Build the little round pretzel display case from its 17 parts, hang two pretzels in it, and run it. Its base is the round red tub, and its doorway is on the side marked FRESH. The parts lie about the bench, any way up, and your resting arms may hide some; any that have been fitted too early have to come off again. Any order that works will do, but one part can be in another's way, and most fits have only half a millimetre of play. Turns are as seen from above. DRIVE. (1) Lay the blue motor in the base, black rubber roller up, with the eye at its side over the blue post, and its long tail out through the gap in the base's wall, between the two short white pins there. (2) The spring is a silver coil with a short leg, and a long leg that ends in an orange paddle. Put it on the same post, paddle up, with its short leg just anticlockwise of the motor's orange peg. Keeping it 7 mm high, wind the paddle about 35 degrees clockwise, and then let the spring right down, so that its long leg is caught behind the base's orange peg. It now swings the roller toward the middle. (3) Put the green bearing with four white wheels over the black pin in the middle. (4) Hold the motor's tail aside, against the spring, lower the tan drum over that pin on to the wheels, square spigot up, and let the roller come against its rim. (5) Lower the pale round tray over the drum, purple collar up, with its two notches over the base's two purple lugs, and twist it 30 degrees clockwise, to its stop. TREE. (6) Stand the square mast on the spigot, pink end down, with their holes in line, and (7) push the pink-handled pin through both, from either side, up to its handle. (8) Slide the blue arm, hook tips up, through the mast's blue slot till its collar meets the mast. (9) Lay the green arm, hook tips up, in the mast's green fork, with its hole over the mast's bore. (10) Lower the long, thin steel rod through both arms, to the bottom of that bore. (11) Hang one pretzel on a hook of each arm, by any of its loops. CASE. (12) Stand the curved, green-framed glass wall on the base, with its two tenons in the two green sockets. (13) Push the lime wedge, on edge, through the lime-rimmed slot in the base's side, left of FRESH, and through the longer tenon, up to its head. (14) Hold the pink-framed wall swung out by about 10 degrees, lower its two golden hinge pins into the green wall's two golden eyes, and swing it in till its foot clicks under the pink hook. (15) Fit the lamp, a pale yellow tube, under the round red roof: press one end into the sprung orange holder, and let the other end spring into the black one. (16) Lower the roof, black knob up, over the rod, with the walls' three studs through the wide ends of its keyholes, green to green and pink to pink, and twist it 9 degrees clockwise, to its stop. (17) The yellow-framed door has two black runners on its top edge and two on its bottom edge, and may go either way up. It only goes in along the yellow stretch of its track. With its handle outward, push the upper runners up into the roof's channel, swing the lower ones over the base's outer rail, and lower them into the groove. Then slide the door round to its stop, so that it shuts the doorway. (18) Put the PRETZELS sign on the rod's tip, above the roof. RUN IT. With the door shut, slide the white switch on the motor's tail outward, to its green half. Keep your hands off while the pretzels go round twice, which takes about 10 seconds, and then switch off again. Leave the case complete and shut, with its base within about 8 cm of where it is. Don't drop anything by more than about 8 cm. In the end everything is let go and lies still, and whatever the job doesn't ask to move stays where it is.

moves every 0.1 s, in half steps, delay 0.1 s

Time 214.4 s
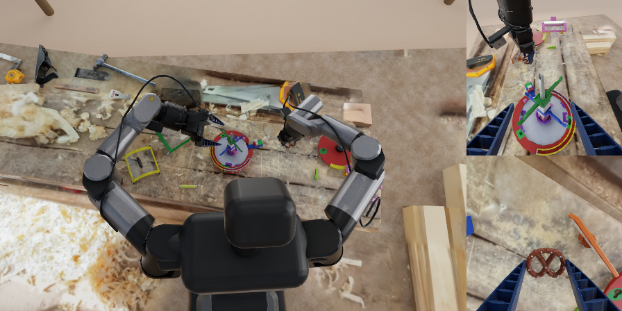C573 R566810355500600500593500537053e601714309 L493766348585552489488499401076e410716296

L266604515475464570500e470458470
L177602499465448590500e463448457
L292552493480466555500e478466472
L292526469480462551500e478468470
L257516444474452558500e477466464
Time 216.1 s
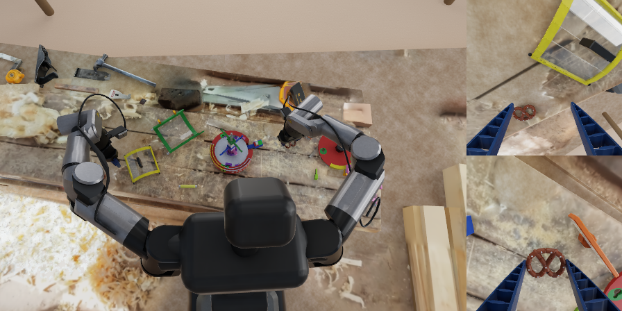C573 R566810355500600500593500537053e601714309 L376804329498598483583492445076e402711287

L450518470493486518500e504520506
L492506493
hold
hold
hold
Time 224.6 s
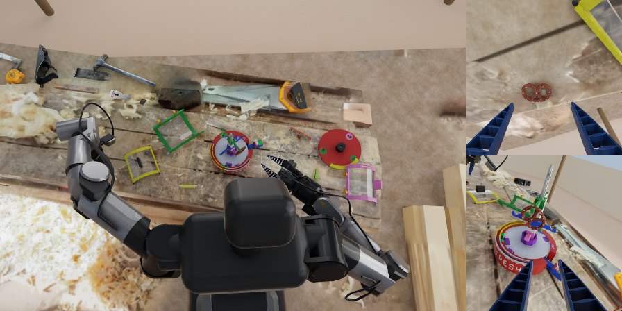C573 R536786329428529563553464577034e621749230 L366808323488597477589500455076e403716289

R537510493507482464500
R537510493507482464500
R535510490506480466500e525454518
R537510493506480466500e521456518
R536510495506480466500
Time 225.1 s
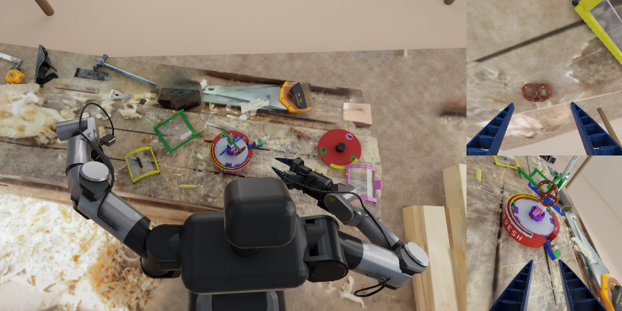C573 R546789327430548554526447581034e629736235 L366808323488597477589500455076e403716289

R537510493506478466500
R535510492506478468500
R537512493504478468500
R537514493504478468500
R536512495504476468500
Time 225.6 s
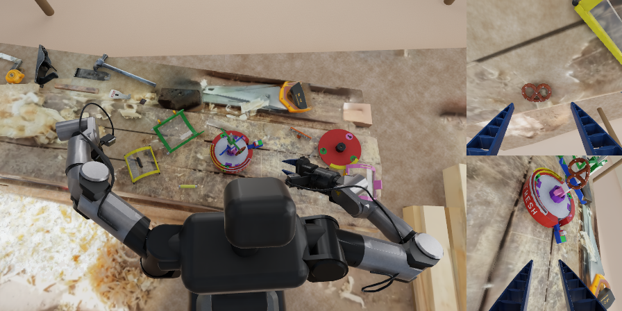C573 R555792325437565543493440579034e633725241 L366808323488597477589500455076e403716289

R536512495502476470500
R536512495502476470500
R536512497502474470500
R536512497500474470500
R536510499500474472500
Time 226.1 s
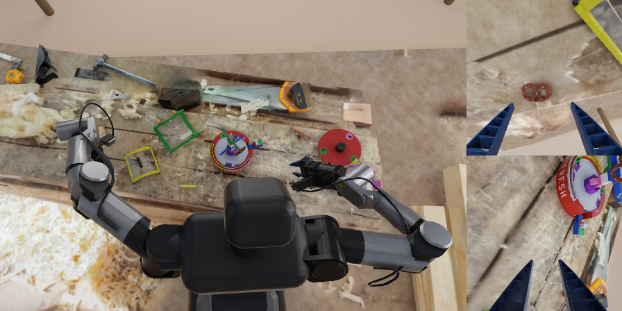C573 R564796323448580532460445573034e634715249 L366808323488597477589500455076e403716289

R536512497498472472500
R536512497496472474500
R536512499498472474500
R538512499496472474500
R538512499494470473500
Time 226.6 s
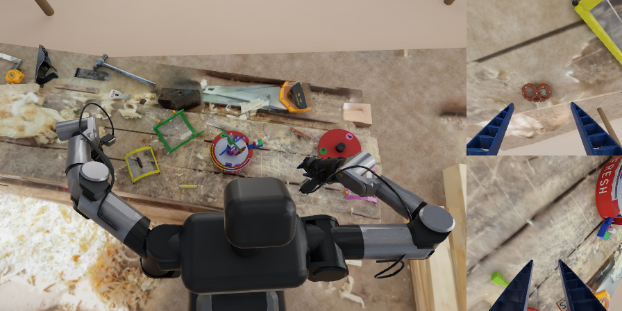C573 R574800321463591518431460560034e634709258 L366808323488597477589500455076e403716289

R536510505496470478500
R532508506495470480500
R534510504491470479500
R534510506489470479500
R530510506489474483500
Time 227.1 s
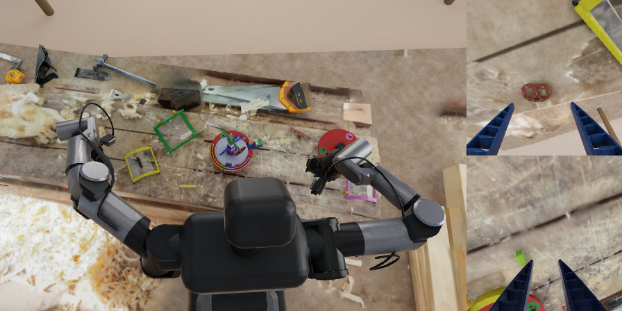C573 R584803320481598502410482540034e633716265 L366808323488597477589500455076e403716289

R524508506491478487500
R522508506493482489500e492500529
R512504505496490494500e495484520
R512502503496492494500
R512504503496490494500
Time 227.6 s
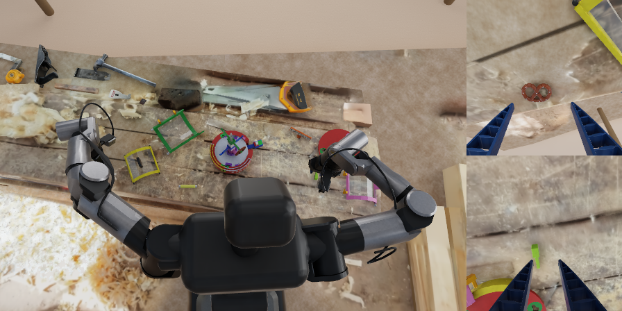C573 R590805320491599492404493526034e631719271 L366808323488597477589500455076e403716289

R512506503496490494500
R512504503496490496500e495488518
R512504501494490496500e495482520
R516502501494492494500
R510500503498494496500
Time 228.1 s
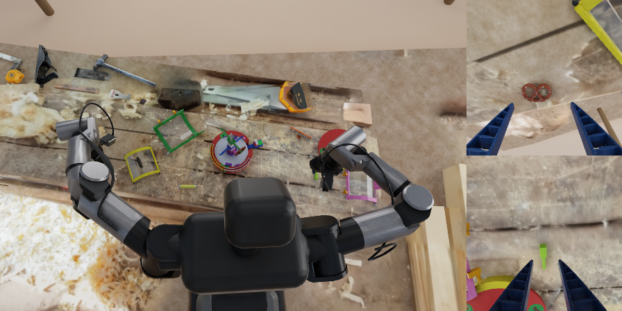C573 R592807320496599488402498518034e629719275 L366808323488597477589500455076e403716289

R502502502
R502502502
Re500492504
Re500490504
hold
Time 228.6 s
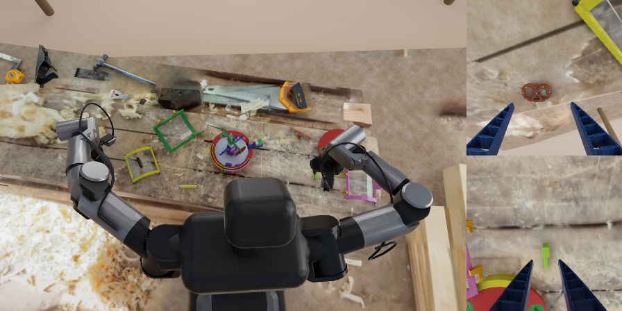C573 R594807320498599487401500515034e629718276 L366808323488597477589500455076e403716289

hold
hold
hold
hold
hold
hold
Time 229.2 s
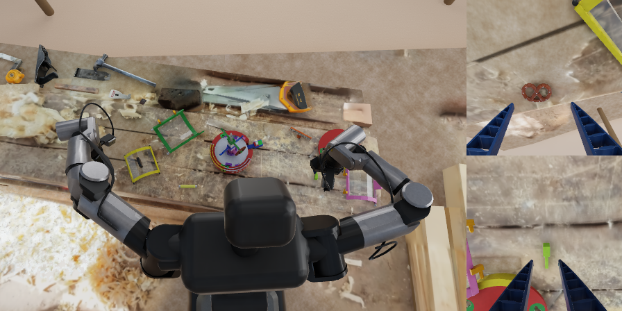C573 R594807321498599487401500515034e629718276 L366808323488597477589500455076e403716289

R498524498e498514504
R496570494498502500500e494540506
R495584486e492548505
R495548486e496528502
R498512494
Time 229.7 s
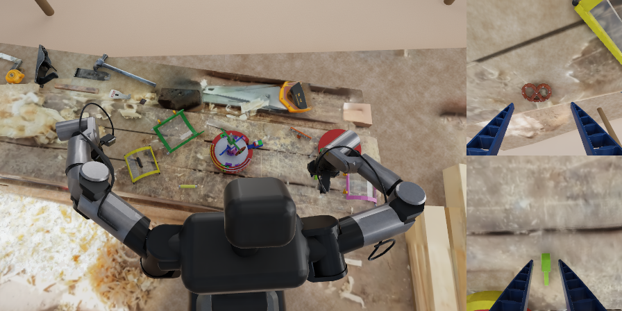C573 R593818320498599486401500516034e628724277 L366808323488597477589500455076e403716289

hold
hold
hold
R500500500500500500466
R500500500500500500466
R500500500500500500480
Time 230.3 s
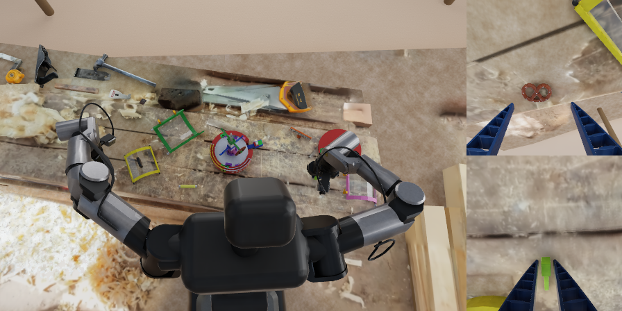C573 R593819319498599486401500516016e628724277 L366808323488597477589500455076e403716289

R500500500500500500489
R500500500500500500489
R500500500500500500489
R500482500
R500466500
R500454502
R500454502
